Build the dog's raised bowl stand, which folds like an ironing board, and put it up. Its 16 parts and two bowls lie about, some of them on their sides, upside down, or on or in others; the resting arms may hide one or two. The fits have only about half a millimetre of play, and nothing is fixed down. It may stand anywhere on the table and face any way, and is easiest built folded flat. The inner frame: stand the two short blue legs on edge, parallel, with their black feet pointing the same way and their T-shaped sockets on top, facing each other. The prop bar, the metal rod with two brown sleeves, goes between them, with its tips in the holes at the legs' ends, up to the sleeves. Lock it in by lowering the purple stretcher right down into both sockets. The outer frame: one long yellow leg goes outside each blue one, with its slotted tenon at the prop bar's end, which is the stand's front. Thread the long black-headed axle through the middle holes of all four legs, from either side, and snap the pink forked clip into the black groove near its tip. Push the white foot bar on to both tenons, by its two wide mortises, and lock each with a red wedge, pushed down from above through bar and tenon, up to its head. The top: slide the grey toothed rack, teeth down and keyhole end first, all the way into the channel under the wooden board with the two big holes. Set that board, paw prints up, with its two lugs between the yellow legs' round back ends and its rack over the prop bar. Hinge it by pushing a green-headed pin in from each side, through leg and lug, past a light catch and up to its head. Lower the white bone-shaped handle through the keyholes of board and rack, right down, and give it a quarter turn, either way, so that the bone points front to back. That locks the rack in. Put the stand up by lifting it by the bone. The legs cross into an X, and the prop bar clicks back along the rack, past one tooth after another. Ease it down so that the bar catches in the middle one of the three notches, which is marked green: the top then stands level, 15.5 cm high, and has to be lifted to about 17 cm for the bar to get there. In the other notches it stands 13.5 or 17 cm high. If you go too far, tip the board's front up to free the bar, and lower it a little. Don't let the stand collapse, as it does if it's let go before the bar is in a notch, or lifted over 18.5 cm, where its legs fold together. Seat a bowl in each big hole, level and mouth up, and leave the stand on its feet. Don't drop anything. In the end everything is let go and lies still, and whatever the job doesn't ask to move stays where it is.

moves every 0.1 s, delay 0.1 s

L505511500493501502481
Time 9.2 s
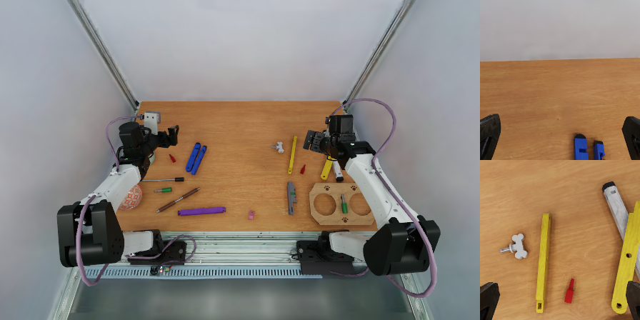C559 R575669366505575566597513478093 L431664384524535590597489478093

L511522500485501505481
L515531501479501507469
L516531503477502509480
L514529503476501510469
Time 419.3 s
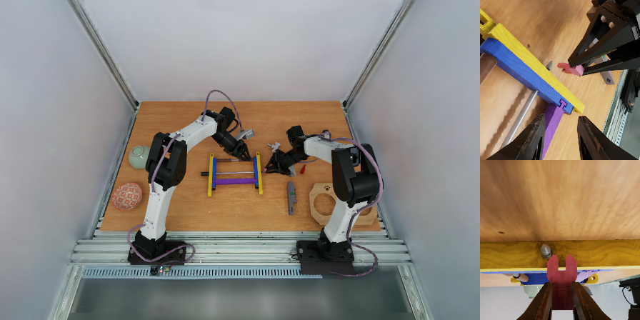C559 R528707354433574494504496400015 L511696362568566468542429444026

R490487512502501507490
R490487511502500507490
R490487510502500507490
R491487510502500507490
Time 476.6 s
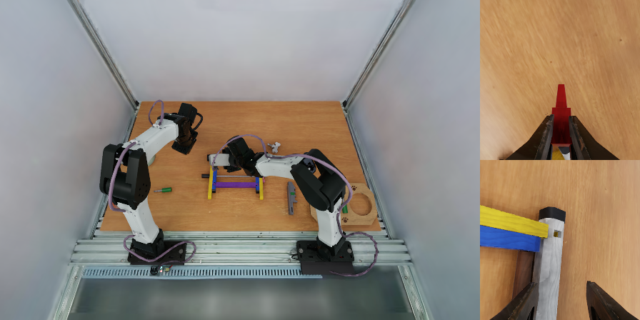C559 R481702371446564554494433574036 L445696378492596528541478588013

R498497503 L524497489485487475490
L524495490485487475490
L525494492485487474490
R501502499 L526493493485487474490
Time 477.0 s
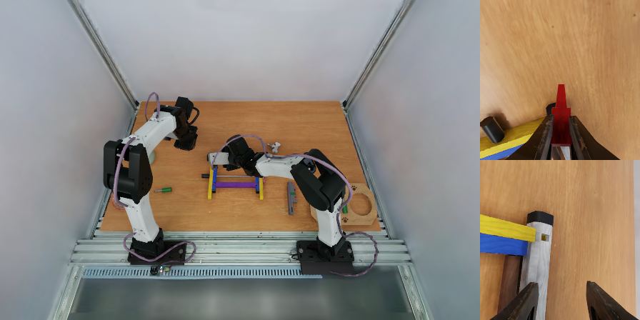C559 R480700372445562557495430571036 L451694378511598517526481595013

R501503499 L527494492485487474490
R501503499 L527493492485487474490
R501503499 L528493493485487473490
R501503499 L528492494486487473490
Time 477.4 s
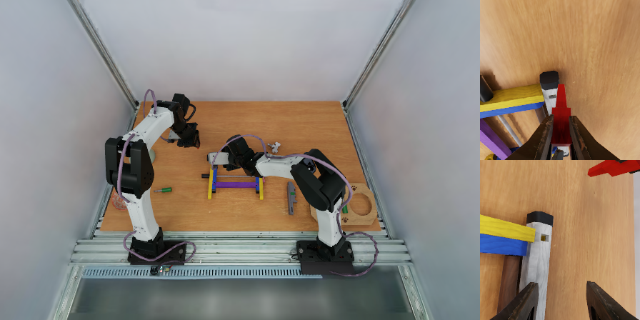C559 R480700372445562557495430571036 L458692377533594507509489599013

R501502499 L526499496489490479490
L524504496492493485490
L521508497494496490490
L519511497496498493490
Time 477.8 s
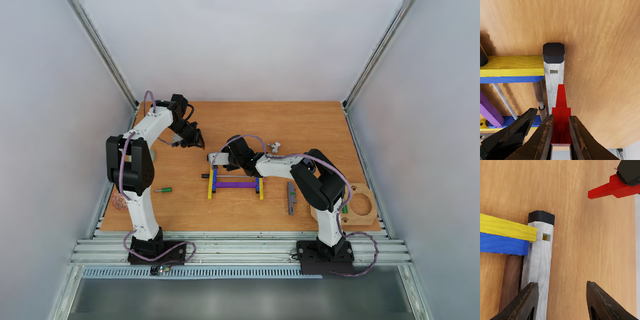C559 R480701372445562556495430571036 L463692377546589504500496600013

L516513496496499495490
L516514494496499495490
L515514494496499496490
L515514494496499496490
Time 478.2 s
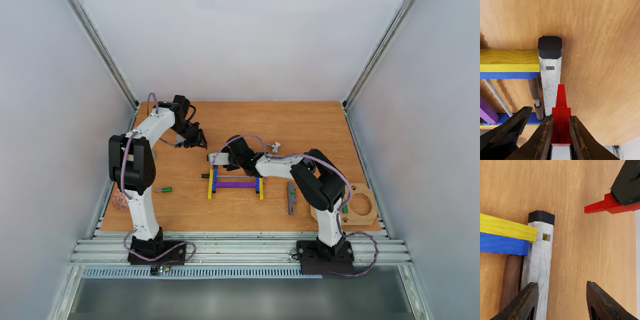C559 R480701372445562556495430571036 L465694378548588504498496600013

L514513494496500496490
L512511494496500496490
L510509493496500496490
L508508493496500497490
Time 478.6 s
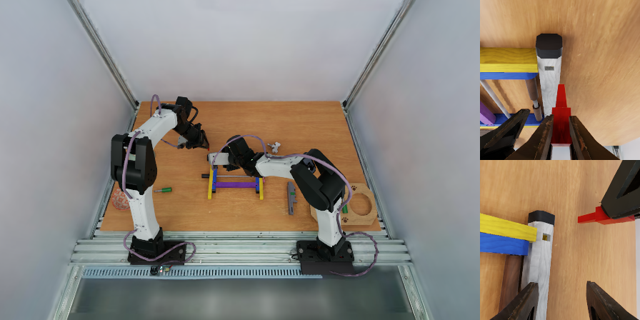C559 R480701372445562556495430571036 L467695378548587504498496600013

L508507492496500497490
L507507492496500497490
L507506493497500497490
L505504495
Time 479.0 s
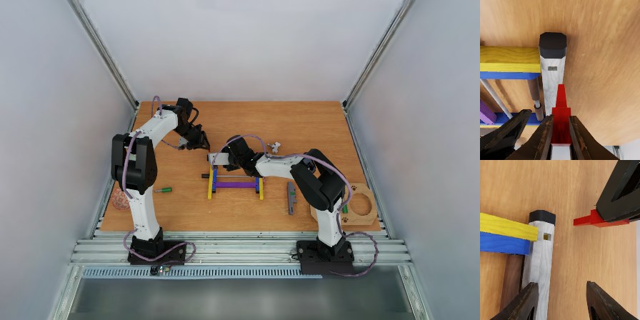C559 R480701372445562556494430571036 L468697377550587502498498600013

L503501498
hold
L500498501
hold
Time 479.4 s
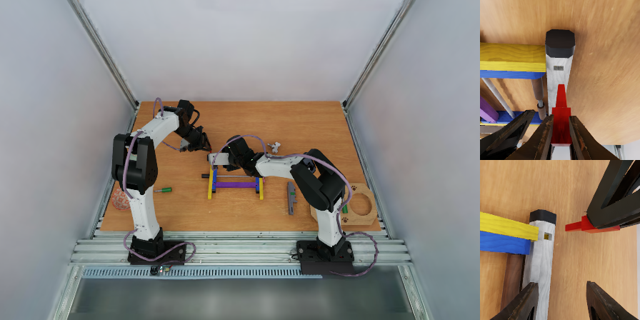C559 R480701372445562556494430572036 L469698376551586501498500600013

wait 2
L502500499500502501490
L504502498500504501490
L504502498500505501490
L504504499500504501490
L503505500500504501490
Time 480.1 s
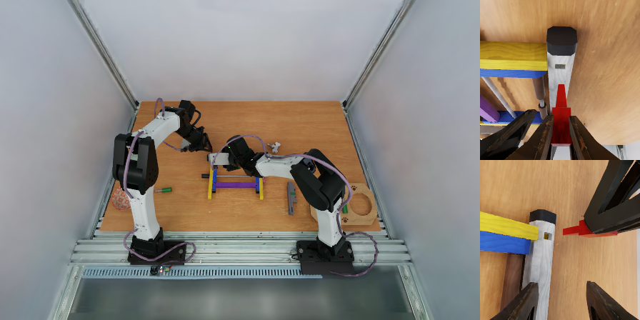C559 R481701372445562556494430572036 L470698376551586500499500600013

L502503502501503500490
L501501502502503500490
L500499503502503500490
L500498502502503500490
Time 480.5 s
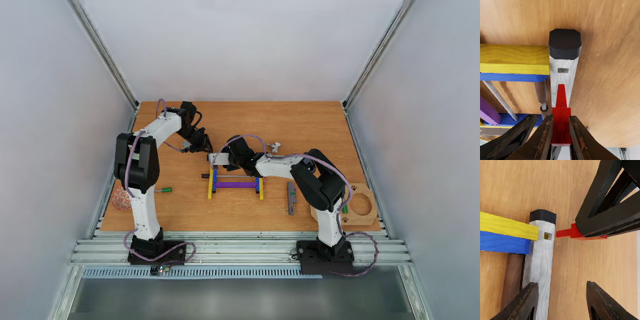C559 R481701372446562556494430572036 L470700375551586499500501600013

hold
L500498501
L500499502
L500499502
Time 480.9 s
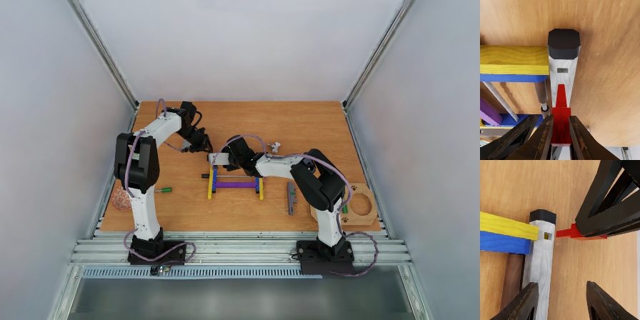C559 R481701372446562556494430572036 L470700375551586499502500600013

L500498502
L500498502
L500497502
L500498501
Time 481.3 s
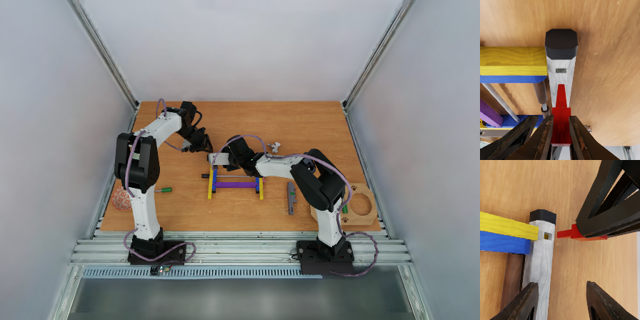C559 R481701372446562556494430572036 L470700376551586499503499600013

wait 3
L500501500
L500503500
L500505500
L500507500
L500509499
L500511498
L500513498
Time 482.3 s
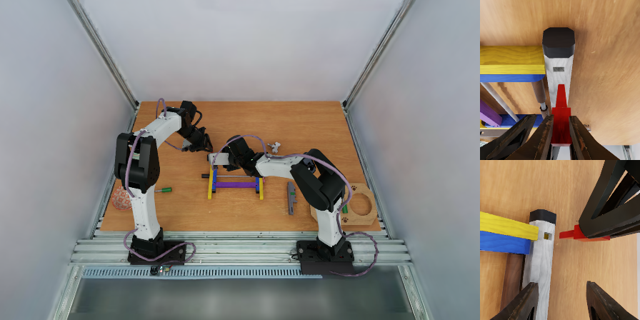C559 R481701372446562556494430572036 L470699376551586500503499600013

L499514497
L499514495
L499513494
L499511495
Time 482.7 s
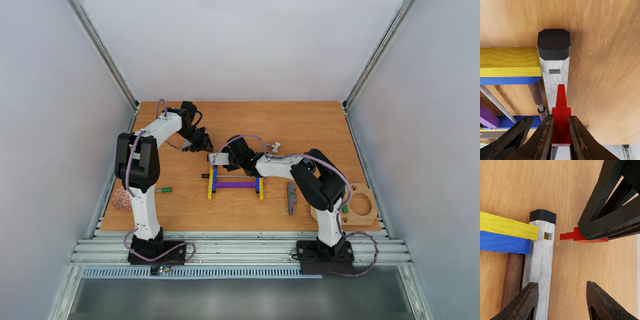C559 R481701372446562556494430572036 L471700377551586500503498600013

L499510495
L499510495
L499509495
L499506497
